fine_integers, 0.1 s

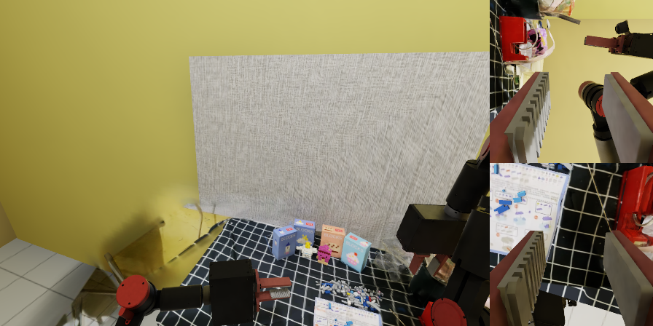R 477 -386 258, 13 -1 -99, -9 -100 0, 30. L 461 -83 216, 11 -99 0, 0 0 100, 27. Base. Camera 95 1 663, 92 0 -38, 0 -100 0
47680,-38609,25755,31287,-1458,2085,3040,46146,-8293,21551,15678,838,867,2667,0,0,0

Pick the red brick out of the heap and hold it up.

47679,-38600,25730,31308,-1455,2062,3056,46142,-8301,21547,15702,834,847,2550,1014,48,28
